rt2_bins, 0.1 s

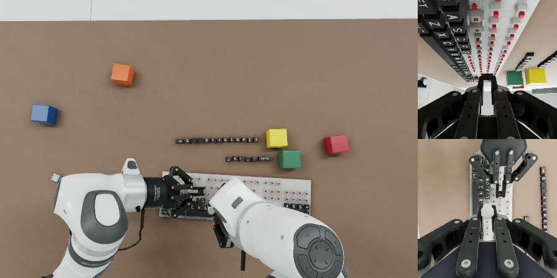R 367 -4 188, 3 36 -93, 100 -6 1, 15. L 402 36 80, -3 -82 -58, 100 -4 1, 13. Camera 457 4 867, 11 0 -99, -1 -100 0

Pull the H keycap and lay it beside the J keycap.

0 128 130 124 128 128 128 255 137 122 126 128 128 129 255
